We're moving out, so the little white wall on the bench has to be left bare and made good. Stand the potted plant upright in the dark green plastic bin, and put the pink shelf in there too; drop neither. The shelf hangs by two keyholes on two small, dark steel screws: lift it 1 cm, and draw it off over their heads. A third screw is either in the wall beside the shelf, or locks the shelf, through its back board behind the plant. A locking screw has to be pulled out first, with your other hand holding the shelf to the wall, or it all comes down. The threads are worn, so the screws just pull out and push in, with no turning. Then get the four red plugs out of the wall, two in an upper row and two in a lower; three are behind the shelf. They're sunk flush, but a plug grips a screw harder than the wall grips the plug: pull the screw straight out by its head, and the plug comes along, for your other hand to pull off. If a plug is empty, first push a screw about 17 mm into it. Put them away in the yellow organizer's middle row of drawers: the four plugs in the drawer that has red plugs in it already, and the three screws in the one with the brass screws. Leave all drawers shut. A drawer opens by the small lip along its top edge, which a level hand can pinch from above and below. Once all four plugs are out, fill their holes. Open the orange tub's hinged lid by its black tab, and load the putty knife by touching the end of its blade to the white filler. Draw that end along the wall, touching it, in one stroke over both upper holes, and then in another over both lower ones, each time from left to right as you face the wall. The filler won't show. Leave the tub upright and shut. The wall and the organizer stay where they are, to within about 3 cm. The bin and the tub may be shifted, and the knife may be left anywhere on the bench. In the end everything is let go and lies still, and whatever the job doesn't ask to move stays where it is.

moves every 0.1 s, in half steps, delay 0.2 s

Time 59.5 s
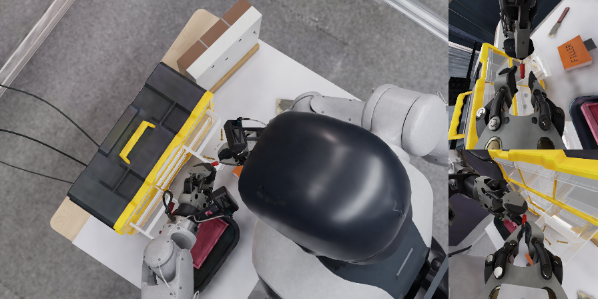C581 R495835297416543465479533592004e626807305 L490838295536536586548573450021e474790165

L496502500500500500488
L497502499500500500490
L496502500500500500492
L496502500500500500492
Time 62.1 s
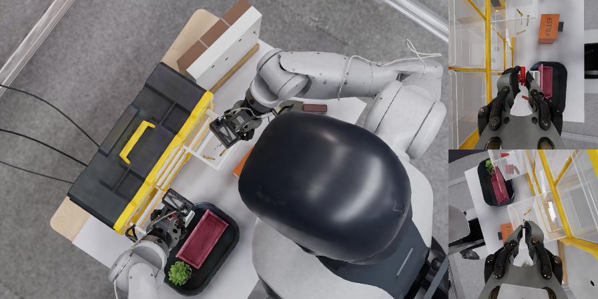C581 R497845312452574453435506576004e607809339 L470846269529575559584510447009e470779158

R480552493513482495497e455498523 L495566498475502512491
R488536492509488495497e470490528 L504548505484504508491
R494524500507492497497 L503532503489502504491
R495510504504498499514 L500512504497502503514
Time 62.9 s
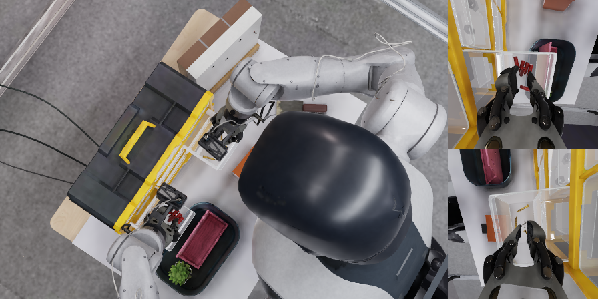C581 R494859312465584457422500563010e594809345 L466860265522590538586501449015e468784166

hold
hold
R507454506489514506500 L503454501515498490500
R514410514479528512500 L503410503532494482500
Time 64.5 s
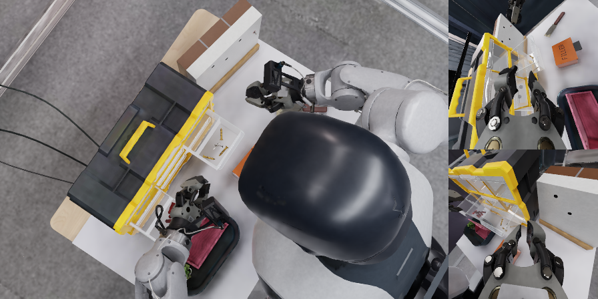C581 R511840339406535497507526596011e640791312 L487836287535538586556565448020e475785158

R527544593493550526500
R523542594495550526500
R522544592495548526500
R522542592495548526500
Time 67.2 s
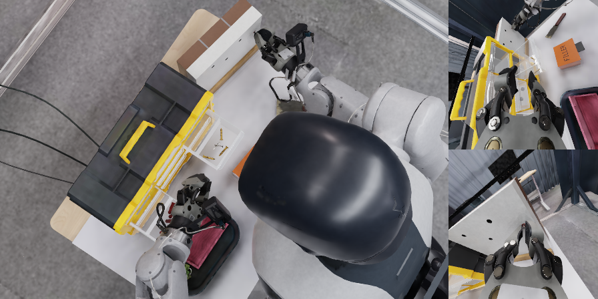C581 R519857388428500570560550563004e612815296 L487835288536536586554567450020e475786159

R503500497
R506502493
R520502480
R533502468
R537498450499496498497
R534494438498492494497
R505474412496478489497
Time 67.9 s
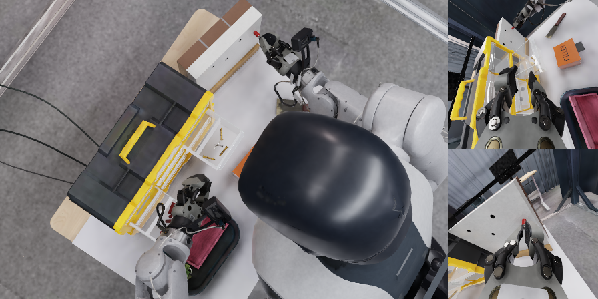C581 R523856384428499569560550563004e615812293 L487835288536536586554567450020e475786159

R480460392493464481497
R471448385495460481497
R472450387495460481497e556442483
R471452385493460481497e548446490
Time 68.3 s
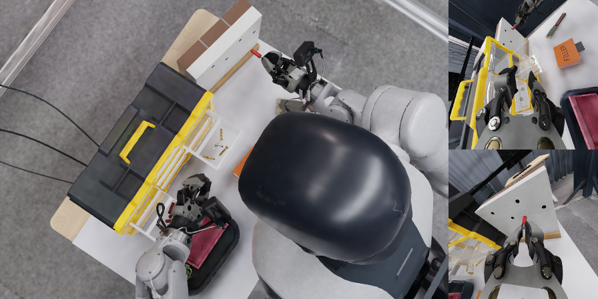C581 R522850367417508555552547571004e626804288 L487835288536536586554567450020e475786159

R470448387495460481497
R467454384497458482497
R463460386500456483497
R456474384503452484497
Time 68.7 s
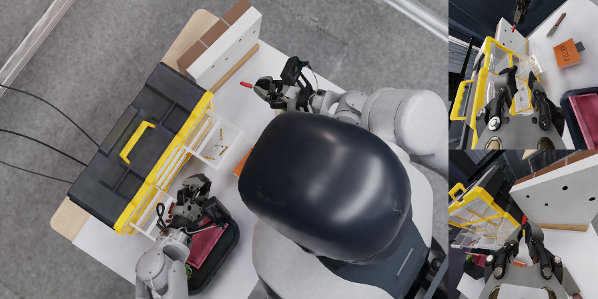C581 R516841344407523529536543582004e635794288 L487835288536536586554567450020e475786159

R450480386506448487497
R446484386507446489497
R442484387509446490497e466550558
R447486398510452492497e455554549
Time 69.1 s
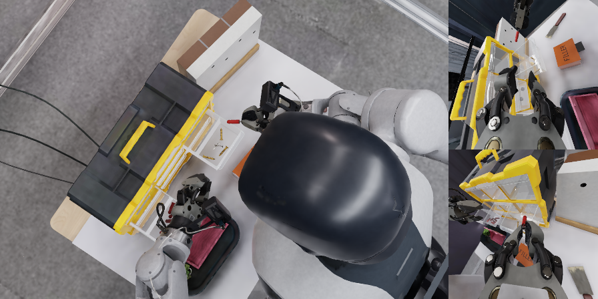C581 R508838323406533501515540591004e638793295 L487835288536536586554567450020e475786159

R452484411507458495497
R466486438506470498497
R477490462504480499497
R489496483502490499497
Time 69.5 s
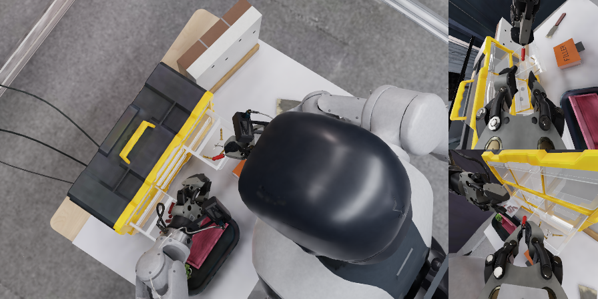C581 R498836301414541469484535592004e630803306 L487835288536536586554567450020e475786159

R494498496
hold
hold
hold
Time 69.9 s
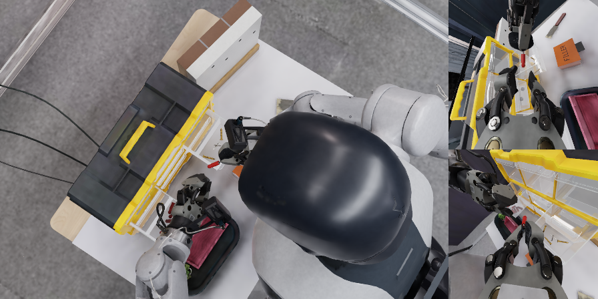C581 R496835297417542464478534591004e627806309 L487835288536536586554567450020e475787159

hold
L511510524
L523522549
L525520548
L519514538
L507510519499498498492
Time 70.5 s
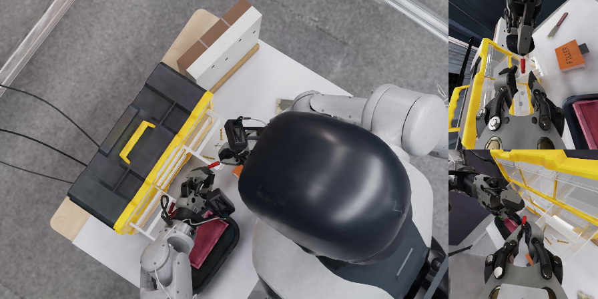C581 R496835297417542464478534591004e627806309 L490838294536536586554567450020e476791163

L505504507499498498492
L499502498500500500488
L500500500500500500490
L500500500500500500492
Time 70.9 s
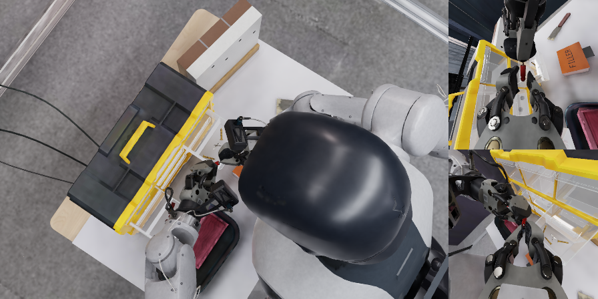C581 R496835297417542464478534591004e627806309 L492839297535535587555567450012e476794167

L500500500500500500493
L500500500500500500495
L500502500
R510494503 L499502498
R519490506 L499500498
R530486510
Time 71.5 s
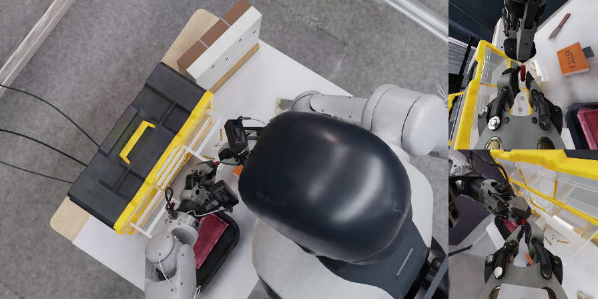C581 R496835297417542464478534591004e627806309 L492839297536535587555567450009e476794167

R535484513
R528490511
R519494506
R510496503
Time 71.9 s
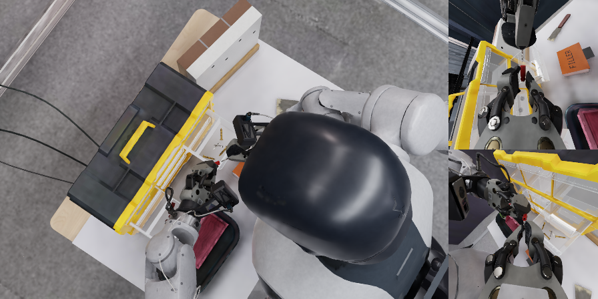C581 R501832299416541464477534591004e631802310 L492839297536535587555567450009e476794167

R504500500
hold
hold
R494516517516480492497 L471506462474486487491
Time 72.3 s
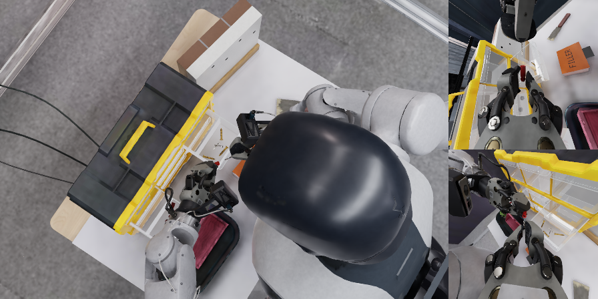C581 R502831300417542464477534591004e632801312 L492840297536535587555567450009e476793166

R486532537532458484497 L439514425448474475491
R473532557543450484497 L423510409443470473491
R470532561546450485497 L425508409443470473491
R470534556544452486497 L425512409443470474491
R470536552542454486497 L424510413443472474491
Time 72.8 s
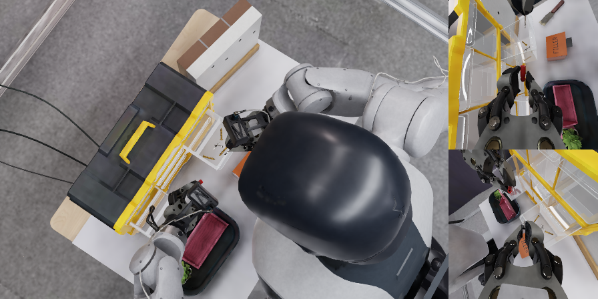C581 R501838306435560453455519587004e621806328 L480843282530559575574535443009e474786160

R471550530532462488497 L442530437450480487491
R473560512526470490497 L455550459460488500491
R481560496518476491497 L485562484470496505491
R482550492513482495497 L496564500476502509491
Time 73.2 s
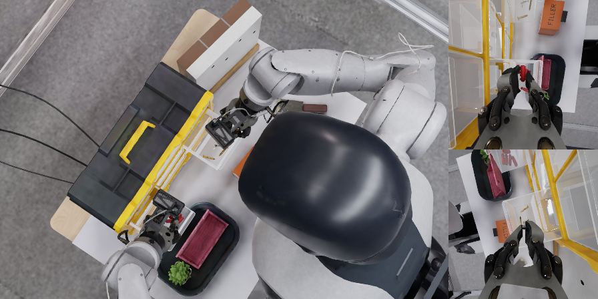C581 R497849313456578455431504572004e603808343 L467849266527581552586503450009e471780159

R487536494509490496497e470496518 L504546505486504508491
R493522492505494496497e479488525 L502528506491502505491
R496510501504496499514 L501514502494500502514
R497502503502498499506 L501504504500500500505
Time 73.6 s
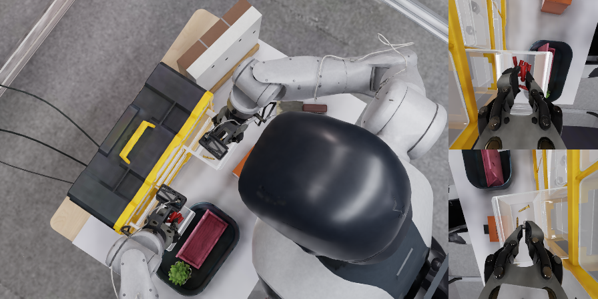C581 R494858312465583457423501564004e595809345 L466859264523589539586500449009e469785165

hold
hold
hold
hold
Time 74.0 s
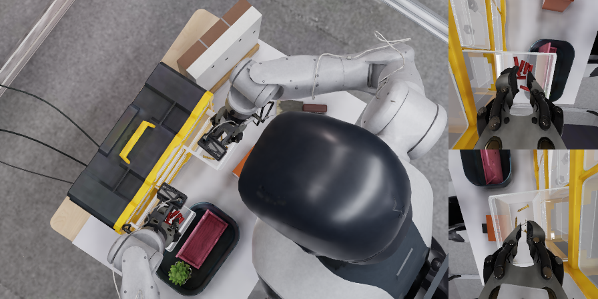C581 R494859312466584457423501563010e594808347 L466860265523590538586500449014e469786166

hold
R508454505488516509500 L501472502526498484500
R517406511478532515500 L501440504554496469500
R535422502476542526495 L493440488560490467494
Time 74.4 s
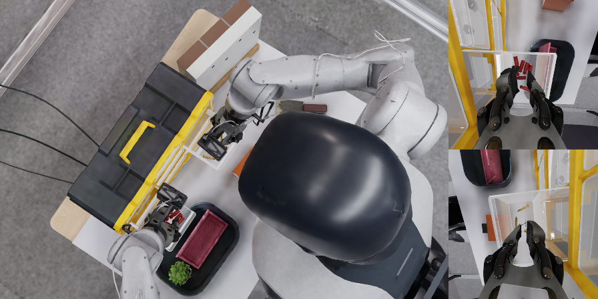C581 R494857312464583457424501565010e596807346 L467859265525587542586500449014e470785164

R546454487477546536495 L501446485562488466494e525460448
R567488468476548539494 L509462478562476472491e530464450
R569498463475550542500 L513470472563464474493
R562522461477554541500e619454350 L528484462557460476500
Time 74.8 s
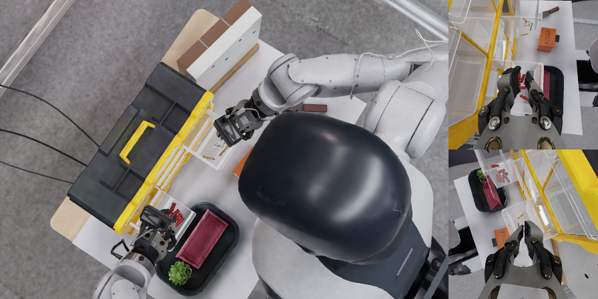C581 R497841313433562460447497585001e618800341 L467845266536553577590503456006e475779154

R555542464479558540500e576474339 L532494460548456480500
R537560473483554534500 L540502464529446487500
R526570477487548528500 L546510463514436491500
R512554487493534520500 L552520468503434492500
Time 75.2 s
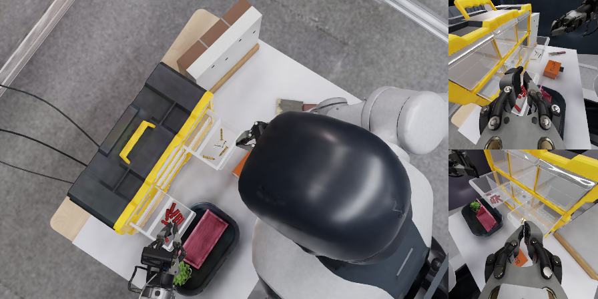C581 R505842309407533482479495598000e638793318 L469840262517516597598504482000e482776147

R507538489495520510500 L545534472496430491500
R498512501498510507500 L531548486494436489500
R498504501 L520558497492444490500e606568515
L507544502495462493500e582554518
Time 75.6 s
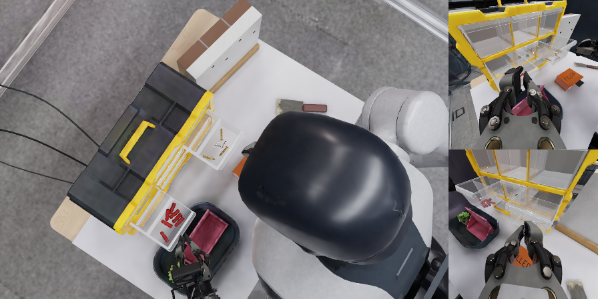C581 R509853305402518505505500600000e636796301 L475846254463512592593502537000e497779142

L504528500498476494500
L497512499497488499500
L503504501
hold
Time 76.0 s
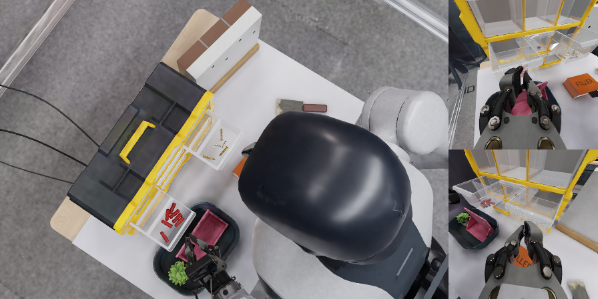C581 R509853305402517505505500600000e636797300 L476853254442517580581500559000e511788144

hold
hold
R479500512 L480502516
R461500526 L461502528502500499500
R439496538 L436496539
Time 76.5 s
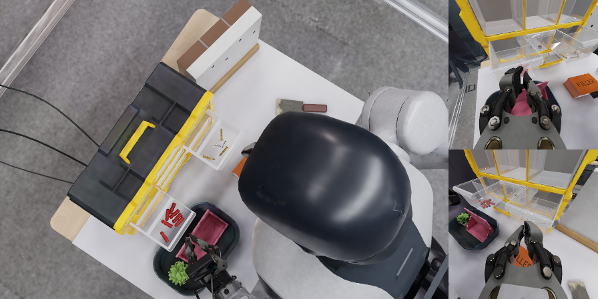C581 R508853306402517505506500600000e635798301 L476854254441518579580501559000e511789145

R427498545 L425498544
R420496549 L417494546
R421494551 L419494546
R438494540 L434494536
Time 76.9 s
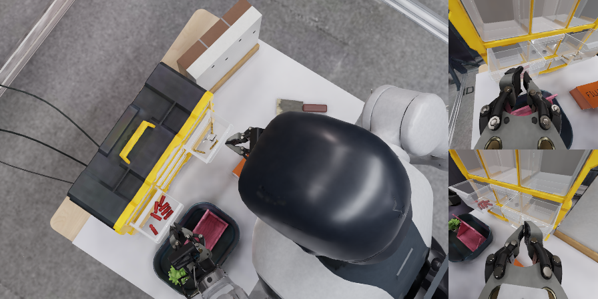C581 R496854313402518505506501600000e628805303 L465854262442518580581500559000e508793149

R456494530 L452494525
R470498518 L468498518e501514515
R474498516 L471498515e503512514
R486498509 L481498507
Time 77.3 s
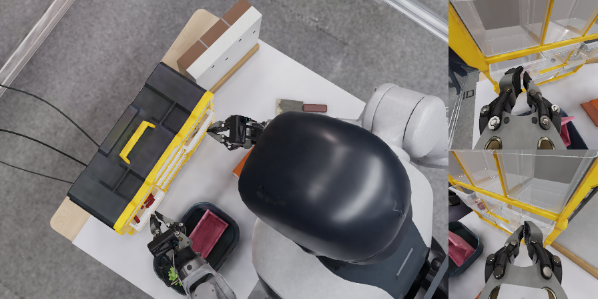C581 R485854320402517506506500600000e620811305 L454854268442517579581500559000e504797153

R495498504 L490498502
hold
hold
hold
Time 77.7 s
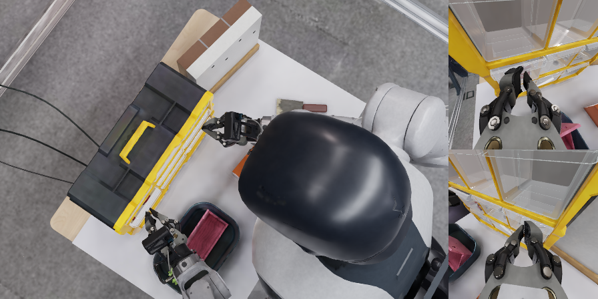C581 R483853321402517506506500600000e618813306 L451854270441517579580500559000e504799155

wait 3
R498500501 L499500503
L495500504
L493500505
R498500501 L493500505
R496500501 L493500505
R496500501 L491500505
L494500502
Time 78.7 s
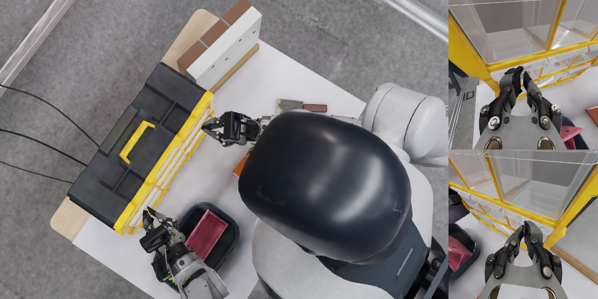C581 R483853321402517506506500600000e618813306 L450854271441517579580500559000e504799156

R500500500 L500500500
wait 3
R533502479497500499500 L534500483498504501500
R566502460494500500500 L566498466497506499500
R588516450468502495540 L580500480483530496500
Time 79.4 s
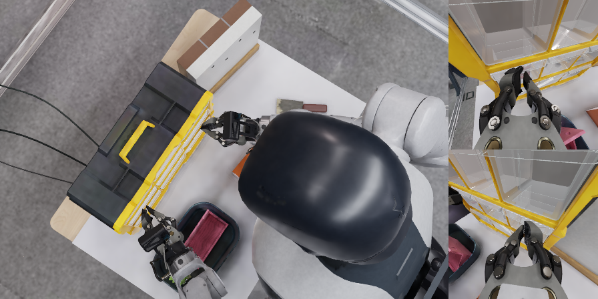C581 R483853321402517506506500600000e619812305 L450854271442517579581500559000e503798155

R589524453447506490540 L574496504473552495500
R586526457434508491531 L558484519470564499500
R584528457428508491512 L557484526468568499500
R585530459428508491500 L550482526466568500500
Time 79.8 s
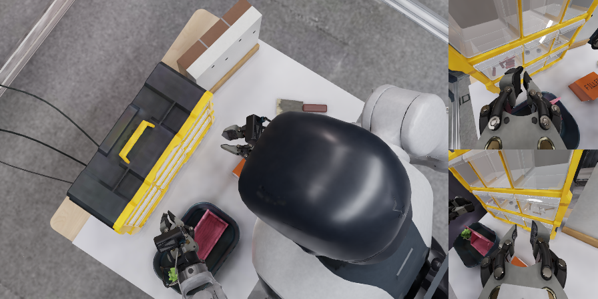C581 R496854314402519504508521597027e628805301 L463854268459527587591503542000e499791149

R585528459430508490500 L549480527468568499500
R587530459429508488500 L540480526472562500500e456508532
R586528457427506489500 L534482523475554501500e464524541
R579534455434506491500 L521484522485534501500
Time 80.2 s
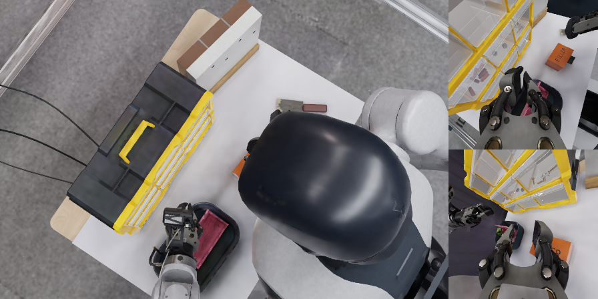C581 R514860305403525497517572567039e637795297 L478852273511553584599503486000e484783150

R573540455439506491500e515478499 L511488517492522501500
R557554448450504493500e499500492 L506500504496510500500
R544564447461504493500
R525564448470502494500
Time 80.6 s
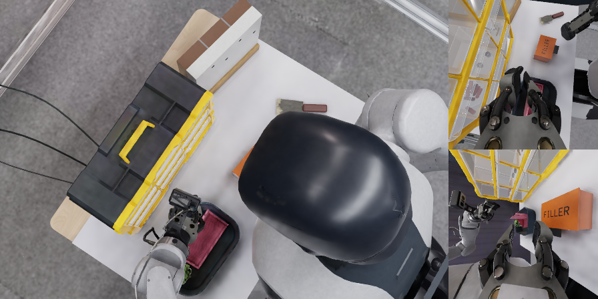C581 R527865297404527490523593530039e641789297 L482850276529561574593500463000e479787156

R515558454480502497500
R507542467487502499500
R504528477491500499500
R499512492
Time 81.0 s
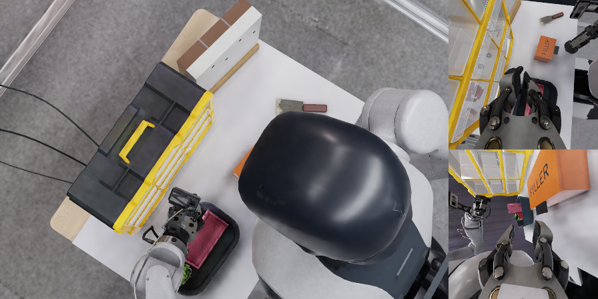C581 R534878287405527486527596507039e638794296 L482850277530561574593501462000e479787157

R499504496
hold
hold
hold
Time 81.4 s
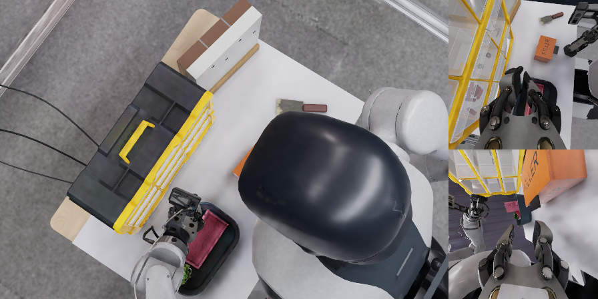C581 R534881285405527486527596505039e635796295 L482850277530561573593500462000e479787156

hold
R490520502
R478542504
R468532516
R464514524
R472492521
R480480516
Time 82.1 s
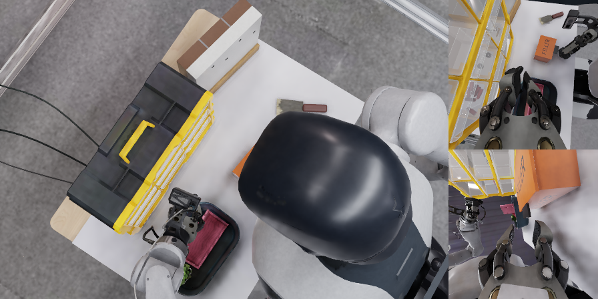C581 R530886287405527485527596504039e632801295 L482850276530561573593500462000e479787156

R491466510
R500460504
R498456505
R497456508
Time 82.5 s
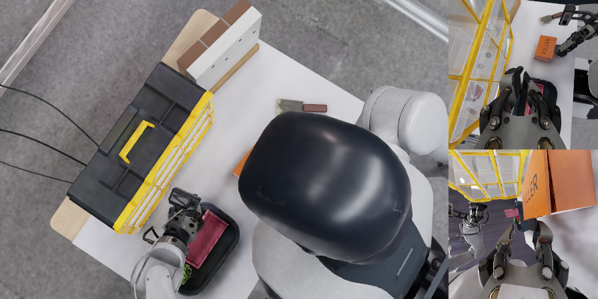C581 R526881289405527485526596505039e632800297 L482850276530561573593500462000e479787156

R492456512
R488458513
R484462515
R481464518
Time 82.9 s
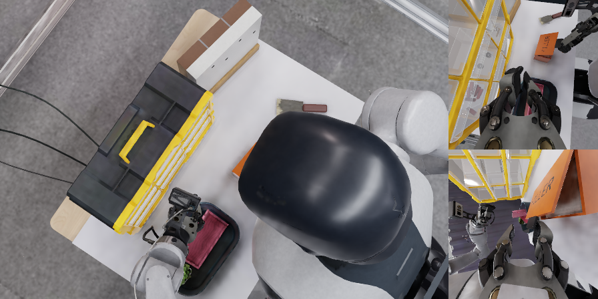C581 R524873291405527485526596504039e636796298 L482850276530561573593500462000e479787156

R478466521
R474468523
R473474525e497504499
R469476527e494508500
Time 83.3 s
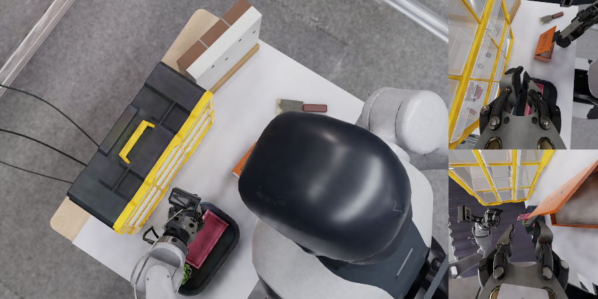C581 R520866294405527485527596504039e637795299 L482850276530561573593500462000e479787156

R465480532
R465484531
R479490523
R490492514
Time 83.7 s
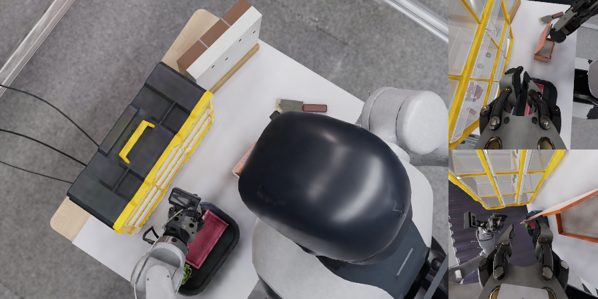C581 R514862299405527485527596504039e636796300 L482850276530561573593500462000e479787156

R518496495
R537496484
R538502481
R525504488
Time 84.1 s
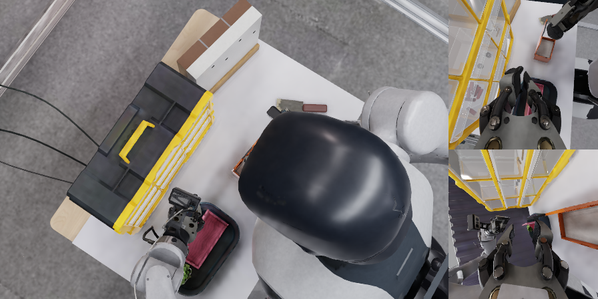C581 R514860300405526485526597505039e636796301 L482850276530561573593500462000e479787156

R511500496
R506500500
hold
hold
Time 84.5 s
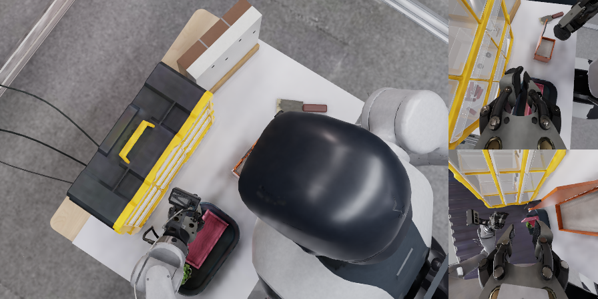C581 R517860298405527485526596504039e639793300 L482850276530561573593500462000e479787156

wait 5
R532502533467514493509
R563502566437528485509
R582510580428532480506
R580508577426532481500
R580510577428532480500
